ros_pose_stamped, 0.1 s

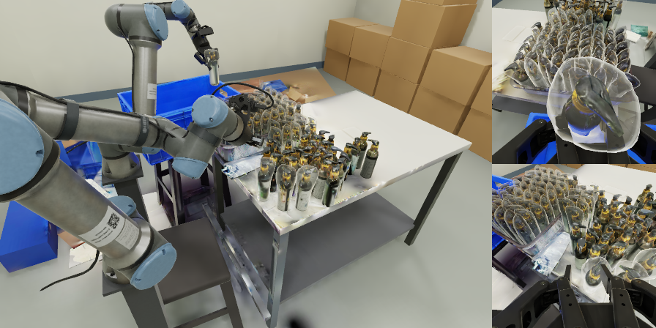R 437 -139 263, 56 47 -68, 64 -77 0, 43. L 526 566 286, 23 -67 -71, -95 -31 -1, 40. Camera 122 -864 761, 30 74 -59, 93 -38 0
right_pose: {position: {x: 0.4374, y: -0.1388, z: 0.2629}, orientation: {x: -0.861, y: -0.314, z: -0.376, w: 0.137}}
right_gripper: {position: 0.0430}
left_pose: {position: {x: 0.5259, y: 0.5663, z: 0.2857}, orientation: {x: 0.748, y: -0.543, z: 0.311, w: 0.221}}
left_gripper: {position: 0.0405}

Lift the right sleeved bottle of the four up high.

right_pose: {position: {x: 0.4367, y: -0.1773, z: 0.2202}, orientation: {x: -0.863, y: -0.316, z: -0.371, w: 0.134}}
right_gripper: {position: 0.0431}
left_pose: {position: {x: 0.5381, y: 0.6106, z: 0.2280}, orientation: {x: 0.761, y: -0.524, z: 0.316, w: 0.216}}
left_gripper: {position: 0.0005}
